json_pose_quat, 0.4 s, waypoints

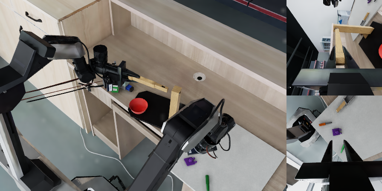R 397 -336 126, 16 27 -95, 79 -61 -4, 31. L 470 16 220, 32 -95 -2, -10 -1 -100, 18. Camera -151 -547 1073, 50 43 -75, 65 -76 0
{"right": {"position": [0.397, -0.336, 0.126], "rotation": [0.087, -0.888, -0.433, -0.131], "gripper": 0.031}, "left": {"position": [0.470, 0.016, 0.220], "rotation": [0.079, -0.147, 0.699, -0.696], "gripper": 0.018}}

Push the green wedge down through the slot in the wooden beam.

{"right": {"position": [0.396, -0.378, 0.095], "rotation": [0.025, -0.930, -0.366, -0.019], "gripper": 0.027}, "left": {"position": [0.474, 0.006, 0.220], "rotation": [0.111, -0.126, 0.697, -0.697], "gripper": 0.000}}
